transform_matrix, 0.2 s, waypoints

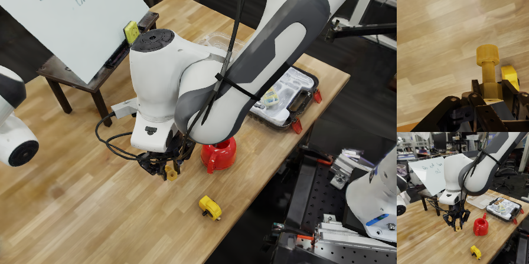R 484 175 174, -7 13 -99, -58 -81 -6, 28. Camera 283 457 807, 24 -53 -81, -91 -41 0
matrix: 0.812 -0.580 -0.069 0.484 -0.569 -0.812 0.127 0.175 -0.130 -0.064 -0.989 0.174; gripper: 0.028

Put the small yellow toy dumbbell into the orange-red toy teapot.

matrix: 0.791 -0.591 -0.157 0.472 -0.565 -0.804 0.185 0.125 -0.236 -0.058 -0.970 0.187; gripper: 0.000
